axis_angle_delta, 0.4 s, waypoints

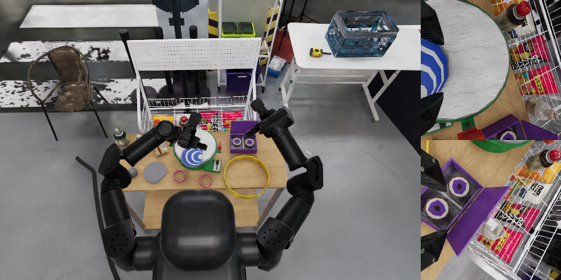R 637 -271 249, 40 27 -88, 61 -79 4, 58. L 554 21 229, 38 -15 -91, -36 -93 0, 70. Camera -147 -31 1361, 54 -1 -84, -2 -100 1

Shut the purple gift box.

right position: 4.3 1.7 3.1; rotation: 0.14 -0.20 -0.97 21.5; gripper: 5.7
left position: 0.0 0.0 0.0; gripper: 7.0
